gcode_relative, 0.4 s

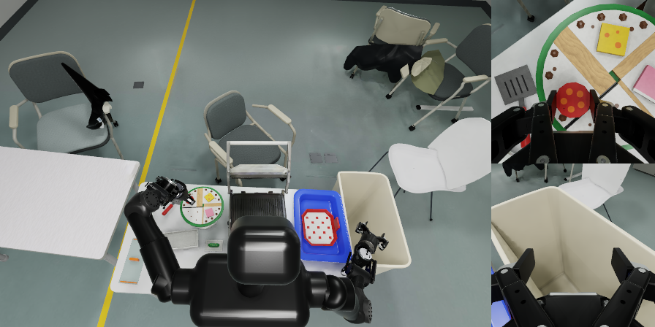R 374 -610 151, 72 -54 -44, -60 -80 -1, 87. L 442 316 187, 24 -17 -96, -56 -83 0, 42. Camera -135 25 1423, 55 2 -84, 7 -100 2

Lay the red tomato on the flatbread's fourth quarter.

T1 G91 G1 X0.0 Y0.0 Z0.0 A0.0 B0.0 C0.0 S87.4
T2 G91 G1 X8.4 Y-3.9 Z-12.1 A-0.2 B0.0 C2.0 S0.0
